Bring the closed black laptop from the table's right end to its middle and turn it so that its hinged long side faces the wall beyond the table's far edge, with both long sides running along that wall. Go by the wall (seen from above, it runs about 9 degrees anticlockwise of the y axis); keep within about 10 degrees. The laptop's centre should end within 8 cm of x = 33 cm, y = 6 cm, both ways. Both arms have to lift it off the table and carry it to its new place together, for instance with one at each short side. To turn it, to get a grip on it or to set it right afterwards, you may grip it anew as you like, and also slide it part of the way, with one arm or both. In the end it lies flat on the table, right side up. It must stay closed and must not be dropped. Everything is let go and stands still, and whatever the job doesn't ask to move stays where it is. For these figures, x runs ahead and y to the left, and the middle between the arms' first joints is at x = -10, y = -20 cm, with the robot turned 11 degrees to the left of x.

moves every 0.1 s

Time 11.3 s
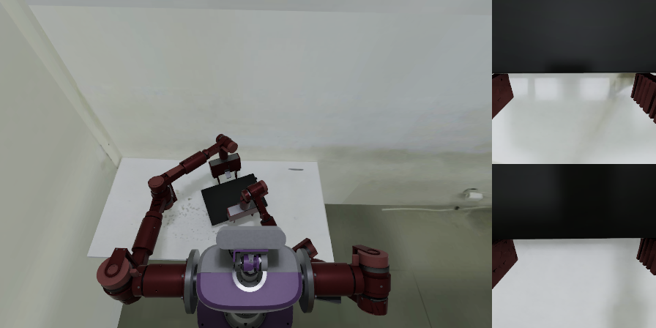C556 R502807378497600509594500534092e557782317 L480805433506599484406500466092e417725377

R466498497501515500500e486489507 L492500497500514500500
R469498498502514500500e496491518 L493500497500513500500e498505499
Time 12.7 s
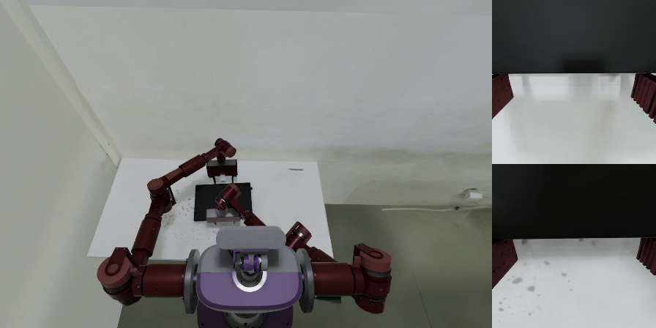C556 R480814374501599511600499506092e554775329 L475812433501599486400501494092e415729376

R496507503501505501500e507496515 L499509495499504500500
R497506505501504501500 L499508496499503500500
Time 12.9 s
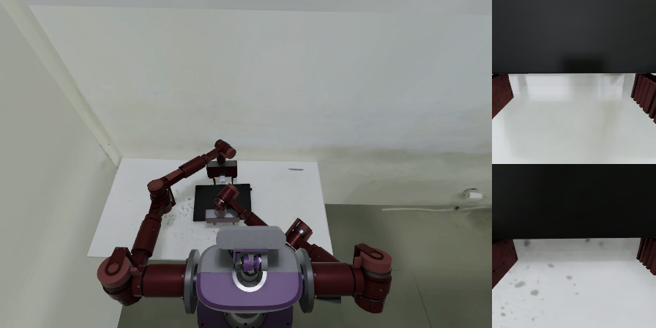C556 R479816374500599511600499504092e555774332 L475814433501599486400501496092e415730375

R498506503501503500500 L499507498499503500500
R500505501501503500500 L500507499
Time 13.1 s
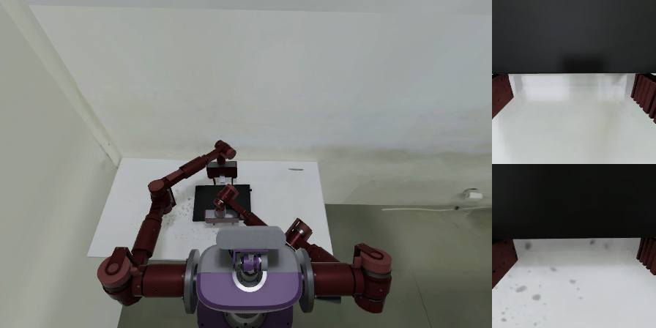C556 R478817374500599511600499503092e556774333 L475815433501599486400501497092e416731375

R501504499501503500500e508500508 L501506501
R501504498e509499510 L501504502
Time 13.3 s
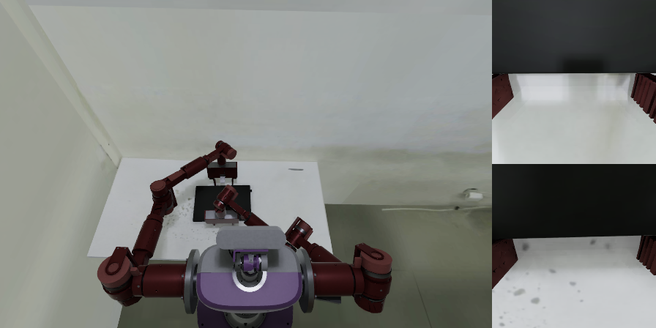C556 R478818374501599512600499502092e557774334 L475817433501599485400500498093e418731375

R501501497 L500501504
R501500494 L500500506
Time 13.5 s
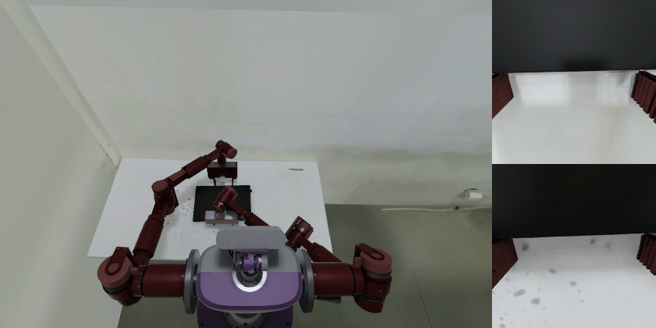C556 R478818374500599513600500500092e557774334 L475817433501599484400501499093e419731375

R501500497 L501500504
Re503499505
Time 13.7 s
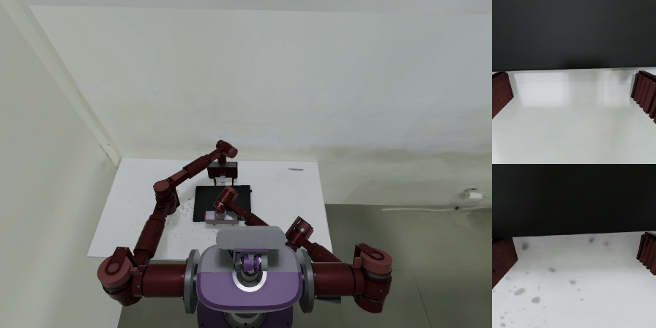C556 R479817373501599513600500500092e558774335 L476817434501599484400501500093e421731375

Re503499505
hold
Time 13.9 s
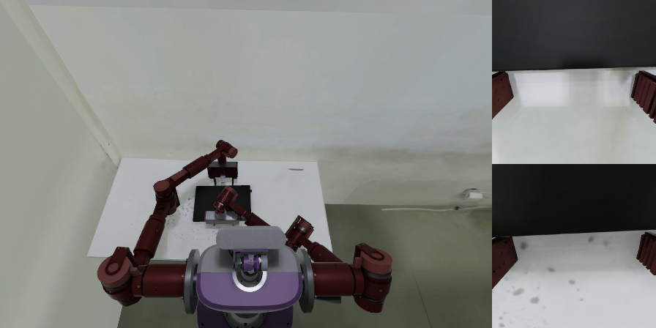C556 R479818373501599513600499500092e558774335 L476817434501599484400501500093e421731375

hold
hold
R500499495 L500498504
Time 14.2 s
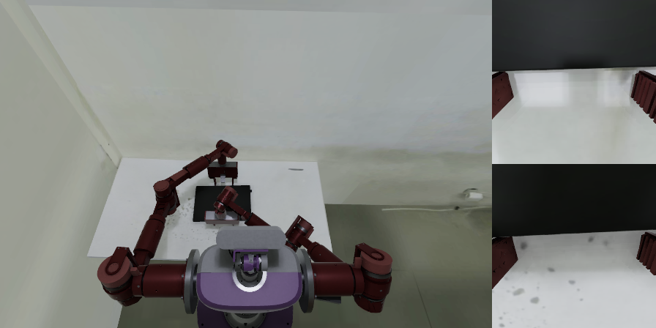C556 R479817373501599513600499500092e558774335 L476817434501599484400501500093e421731375

R500497491 L500496509
R501490490 L500488510
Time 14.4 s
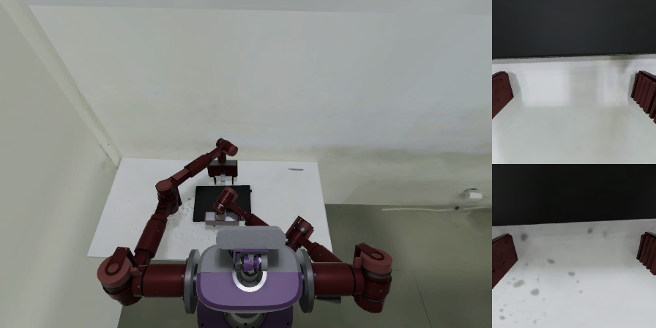C556 R479816371501599513600499500092e558774335 L475816436501599483400501500093e424730375

R502483491e503495509 L500480509
R504473493e503491515 L498470507
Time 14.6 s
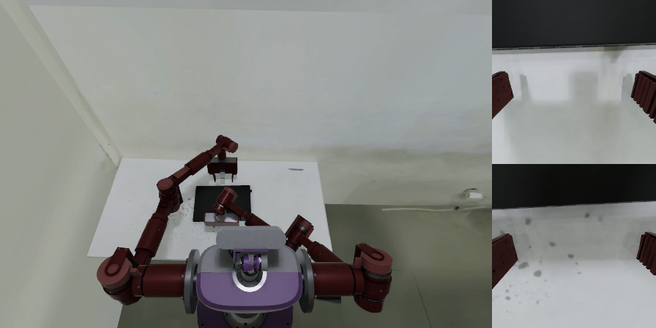C556 R479813369500599513600500499092e558774336 L475813438500599483400500500093e425728375

R507464496 L497464506
R508460498 L496460504
